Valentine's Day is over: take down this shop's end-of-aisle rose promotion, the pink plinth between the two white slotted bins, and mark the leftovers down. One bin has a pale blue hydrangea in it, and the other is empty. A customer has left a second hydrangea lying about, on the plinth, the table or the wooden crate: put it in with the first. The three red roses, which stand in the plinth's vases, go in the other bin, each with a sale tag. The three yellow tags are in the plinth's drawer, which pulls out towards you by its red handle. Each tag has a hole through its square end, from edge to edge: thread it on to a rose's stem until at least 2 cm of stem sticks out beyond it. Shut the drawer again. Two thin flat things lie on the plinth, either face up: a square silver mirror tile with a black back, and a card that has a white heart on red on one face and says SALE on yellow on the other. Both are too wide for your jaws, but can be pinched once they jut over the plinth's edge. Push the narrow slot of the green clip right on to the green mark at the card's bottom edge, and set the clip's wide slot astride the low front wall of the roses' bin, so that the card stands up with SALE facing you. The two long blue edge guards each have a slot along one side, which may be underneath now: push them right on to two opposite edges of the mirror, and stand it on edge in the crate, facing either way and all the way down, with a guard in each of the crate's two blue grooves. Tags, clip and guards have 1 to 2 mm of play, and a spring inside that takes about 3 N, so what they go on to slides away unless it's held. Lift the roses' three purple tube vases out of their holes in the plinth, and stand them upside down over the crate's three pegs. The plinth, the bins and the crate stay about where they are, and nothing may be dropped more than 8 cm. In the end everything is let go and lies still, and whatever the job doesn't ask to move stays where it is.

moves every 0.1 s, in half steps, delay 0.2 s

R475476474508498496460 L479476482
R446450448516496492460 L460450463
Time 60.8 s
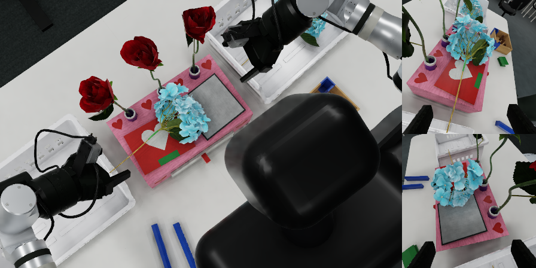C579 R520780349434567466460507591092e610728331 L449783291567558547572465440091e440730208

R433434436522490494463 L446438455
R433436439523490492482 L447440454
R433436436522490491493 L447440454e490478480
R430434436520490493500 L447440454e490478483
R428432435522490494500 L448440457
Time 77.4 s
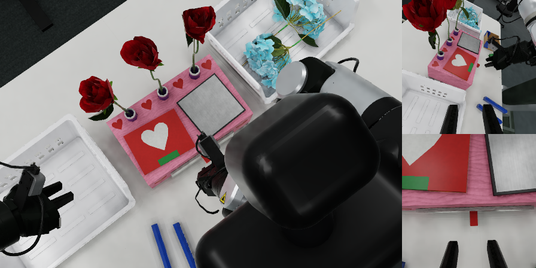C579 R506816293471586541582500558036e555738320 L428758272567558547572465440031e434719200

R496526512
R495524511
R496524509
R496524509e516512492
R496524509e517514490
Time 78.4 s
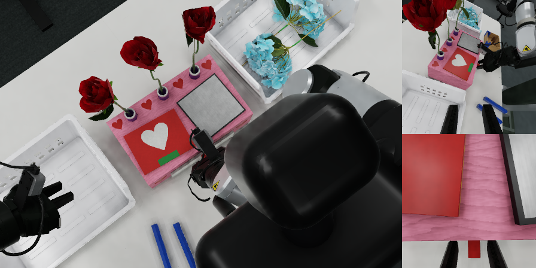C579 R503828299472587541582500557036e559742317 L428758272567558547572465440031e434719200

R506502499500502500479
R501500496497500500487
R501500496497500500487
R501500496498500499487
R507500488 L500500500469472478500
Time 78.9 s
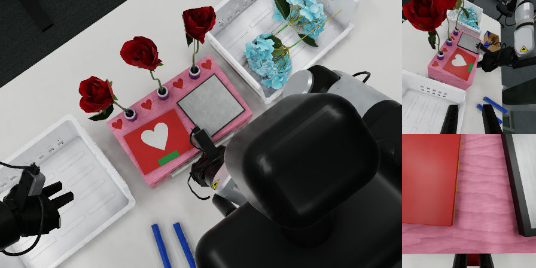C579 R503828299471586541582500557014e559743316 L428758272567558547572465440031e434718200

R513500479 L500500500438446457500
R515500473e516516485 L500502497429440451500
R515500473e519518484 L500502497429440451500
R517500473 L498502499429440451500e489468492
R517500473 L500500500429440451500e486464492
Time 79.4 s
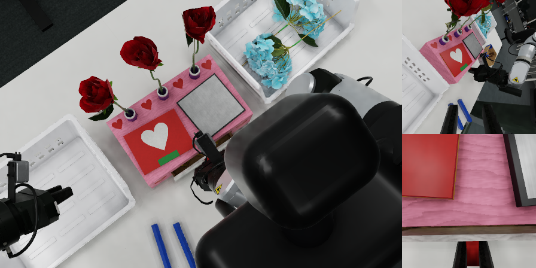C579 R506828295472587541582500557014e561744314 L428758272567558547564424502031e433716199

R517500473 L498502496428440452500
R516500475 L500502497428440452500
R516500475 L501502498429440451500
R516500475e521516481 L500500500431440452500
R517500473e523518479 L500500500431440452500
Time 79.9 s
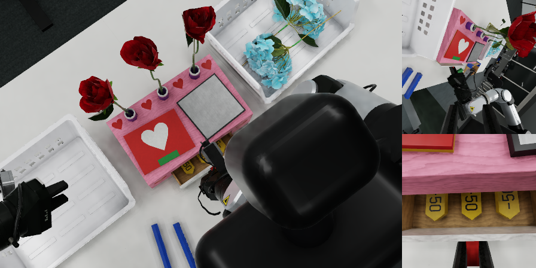C579 R510829289472587541582500557014e563747311 L428758272567558547501436577031e431709198

R517500473 L500500500429440451500
R517500473 L501502498429440451500
R517500473 L500500500431440452500
R516500475 L501500498462468474500
R516500475e524514478 L501500498492494494500
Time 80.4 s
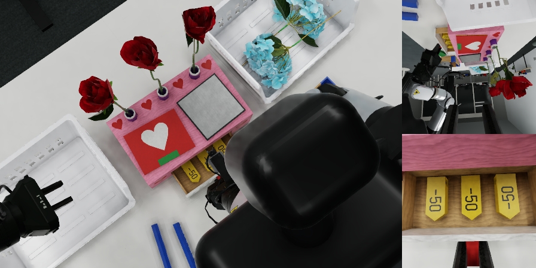C579 R514829283472587541582500557014e566750307 L428758272566558547437509577031e430705198

R510500483499500502525e521512481
R504500491499500502525
R500500500500500500519
hold
hold
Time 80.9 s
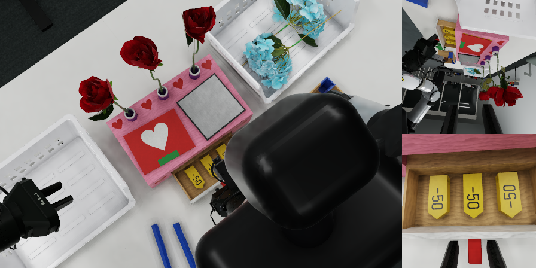C579 R515828280471587540582501557037e569751305 L428758272566558547435513575031e429703197

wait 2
R501472506498500499500 L500474500
R498442509497500498500 L500448500
R483444523490500493500 L497448500
R475458534482502487500 L498462499
R470462545481502489500 L500468497
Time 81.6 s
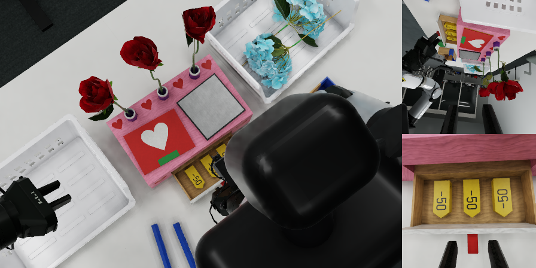C579 R515821281474590536582500558038e569749309 L428751273567557547435514575031e429699196

R469464542480500490500 L498468499
R482478529489502495500 L498482499
R491490516 L498494499
hold
hold
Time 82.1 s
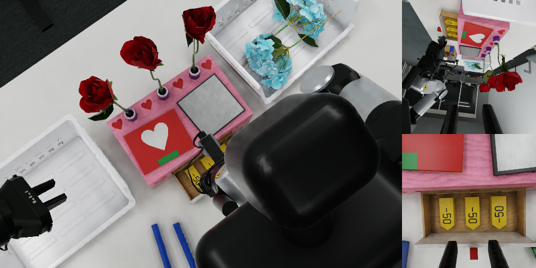C579 R510814288482595525582501557038e567745318 L428746272567558547435514575031e429696195

hold
L500502500e500500500
L502516501495498504500e500506500
L506536502488496503500e500514503
L509554504483494503500e501524506
L511570505479490502500e504532508
L513580509476488505500e504538508
L516588512475486507500e507542510
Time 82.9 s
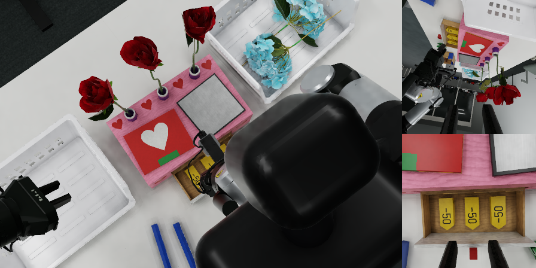C579 R510814288482595525582501557038e567745318 L429756273563565543431521569031e429700196

L519590514477484508500e510546510
L521594518478484509500e512550511
L523592527482482511500e515554513
L524586535485480514500e517554515
L526578542491478513500e521554515
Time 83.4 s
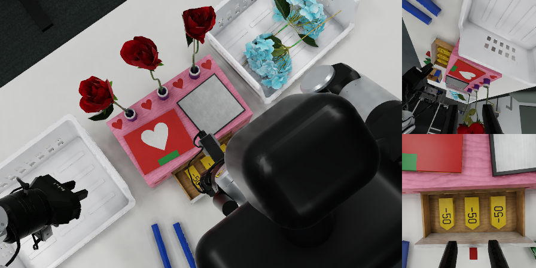C579 R510814288482595525582501557038e567745318 L432780277549579536418527551031e432712199

L529570548495478514500e523554517
L531560555501478513500e527554517
L534546565506478512500e529552518
L536534569510478510500e529550518
L540520571515478506500e530546517
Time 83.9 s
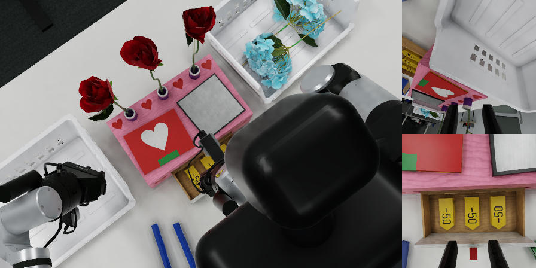C579 R510814288482595525582501557038e567745318 L437796290529586542406517529031e437725203

L538508570516480505500e530542517
L539500568518482503500e530540517
L538490567519484501500e528534516
L536486559520486500500e528530513
L532484551518488499500e523524509
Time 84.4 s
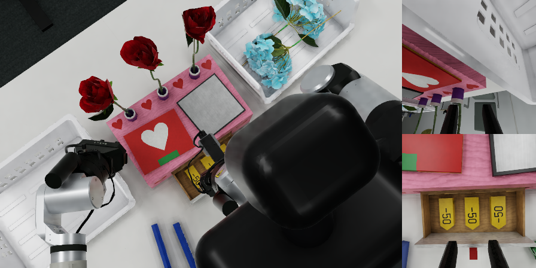C579 R510814288482595525582501557038e567745318 L445798308515580558401509512031e444735207

L529486538514492498500e518520509
L523486529510494500500e515514506
L514490518507496500500e509508504
L510496507e504504501
L504502501
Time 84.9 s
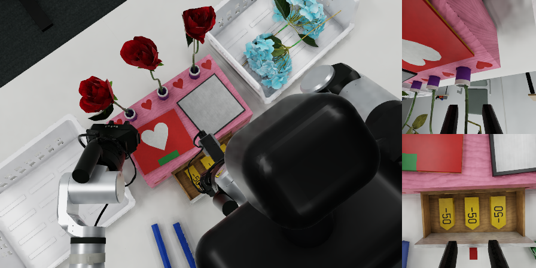C579 R510814288482595525582501557038e567745318 L450794317510572568400508505030e449739210

hold
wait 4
R498510503 L502502511
R494518508 L502506521
R493524510 L502506528
R494524508 L502506528
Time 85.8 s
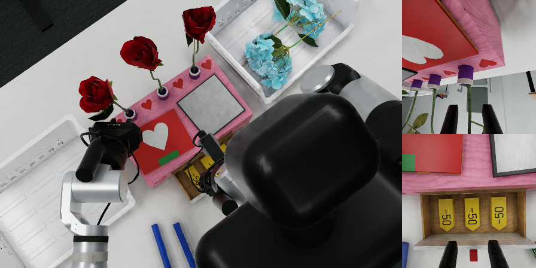C579 R510816289482595525583501556038e567745318 L451795319510572568401509505031e449740211

R494524508 L502506528501502498500
R494524508501498498500 L503506527
R495524506 L503506527
R494522505 L503506530
R494524505 L501502518
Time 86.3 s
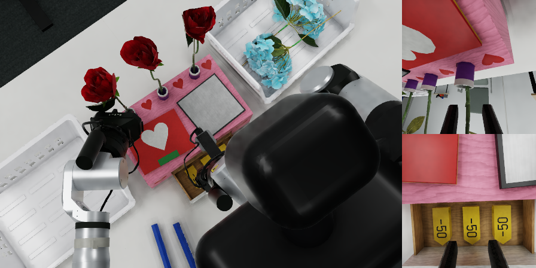C579 R508822292482595526583500556038e567745317 L452797326511572569401509506031e450741217

R494524508 L501498508
R495524506
R498526503
R498526499
R500526497
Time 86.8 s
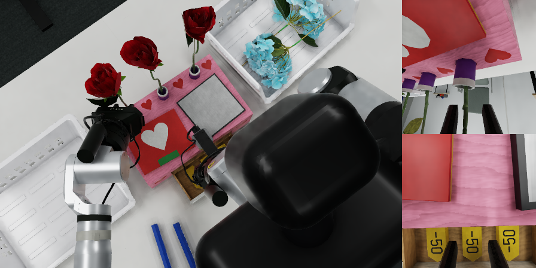C579 R506828294482595526583500556038e566746316 L452798328511572569401509506031e451741220

R501528496
R504528495
R504518495500498500463e492500497 L500500500498500499470
R501506496500498500463e493498502 L500500500498500499470
R498500499500498500474 L500500500500500500484
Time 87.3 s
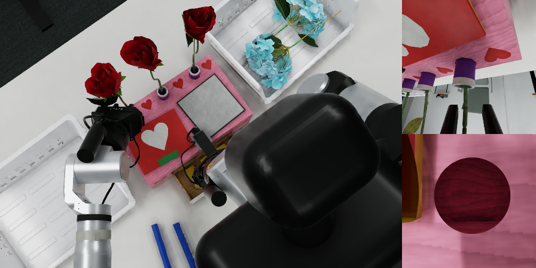C579 R507834294482595526583500556028e565746314 L452798328511572568401510506016e451741220

R498500499500500500474
R500500497500500500474
hold
R501454498 L494454501
R501408498 L489410502
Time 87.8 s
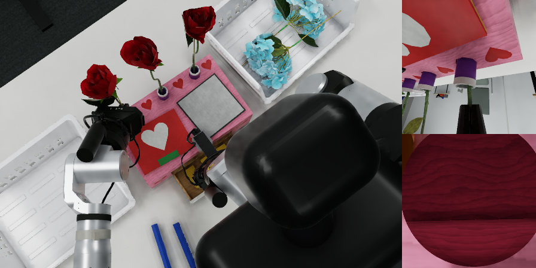C579 R506833294482595526582500557028e565745315 L452798328511572568401510506004e449740221

R496388499 L484384505
R500390497 L484384505
R488408503497502510490 L488402506
R475424514493506520490 L488420506
R471442526493510527490e523474539 L492440501
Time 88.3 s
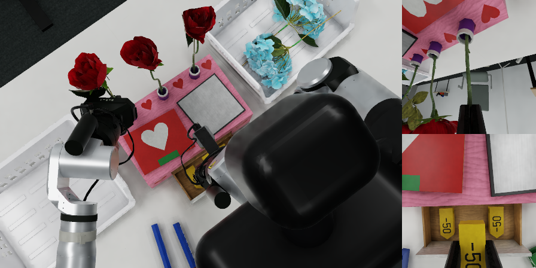C579 R506809292480595525582503557028e566741322 L450773328511572568401510506004e444735220

R465454531491512533490e532476538 L493450502
R461460536492512534490 L496456492506498492497
R461462536491512533490 L497456483509498484497
R465464531489512532490 L495462466512498474497
R465462534491512533490 L497460460515498469497
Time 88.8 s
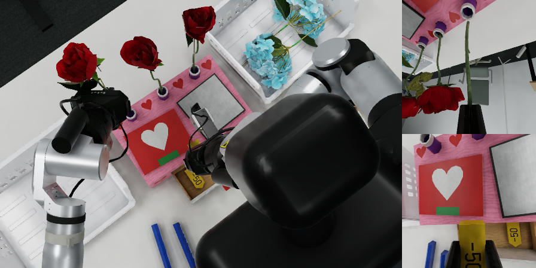C579 R496796299456588519583531547028e573737330 L449761327515569571401516506004e440731217

R465462531491512533490 L493464455516494467497
R466464532489514532490 L496462455516496467497
R465464531489512532490 L495464452516496467497
R465464531491512533490 L496464455516496467497
R466466532491512533490 L496464455515496466497
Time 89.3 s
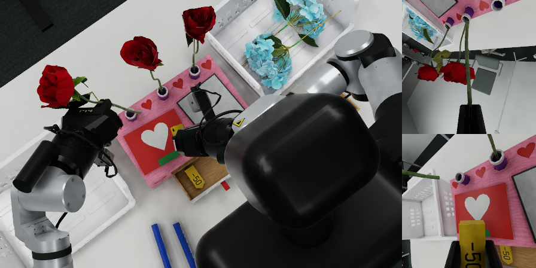C579 R485785307433572518573560534028e582736332 L449750317532550581410543509004e442731204

R468468531489512532490 L498462456515496466497
R483482520493508517490 L499480474510496480497
R500498507 L499496492502498494497
hold
L500496500
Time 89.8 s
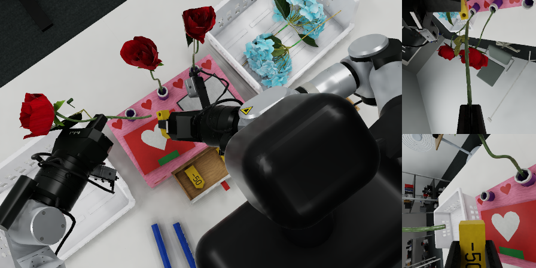C579 R479778312421558519561575525028e587737330 L449744309539535585421560512004e447733195

hold
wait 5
R491500498505496504490
R483498500508492509490
R480500497509488512490
R490502497505492506490
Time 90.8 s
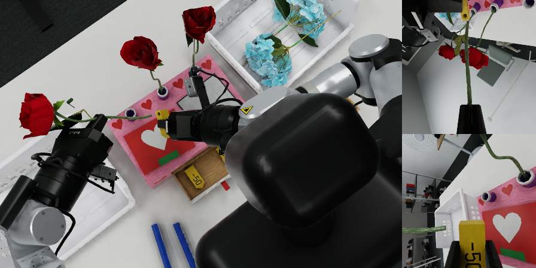C579 R477778312418555518557577528028e588737330 L449744309539534585421560512004e447733195

R494498498
R492490497
R489484492
R487484491
R489488495
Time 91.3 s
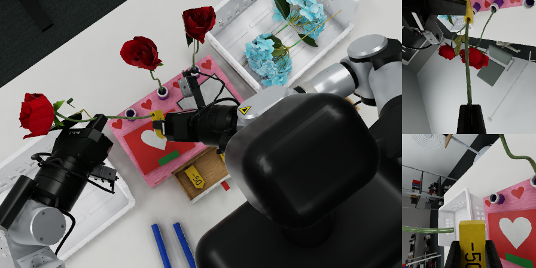C579 R475776311416552517555578531028e586737330 L449744309539534585421560512004e447733195

R489486495
R488484493
R486480492501500498490
R488480493
R484478491
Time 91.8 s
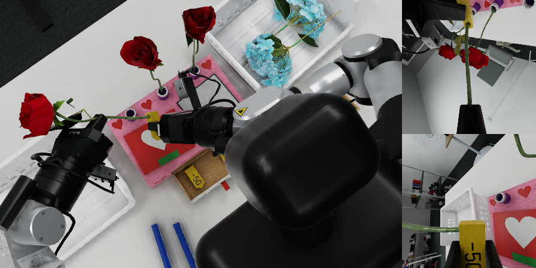C579 R473774310417553517556577531028e583737331 L449744309539534585421560512004e447733195

R484478491
R484480491500500500490
R486480492
R486480492501500498490
R486480492
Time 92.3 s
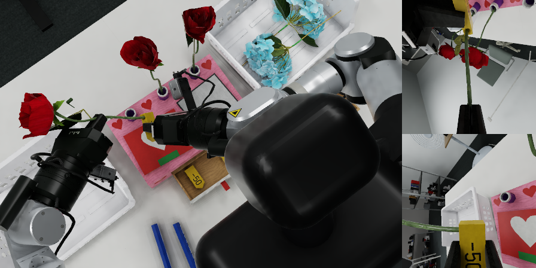C579 R470770308418554517557577531028e579736331 L449743309539534586421560512004e447733195

R483478493501500498490
R484480491502502497490
R484478491
R483478490501500498490
R489484492
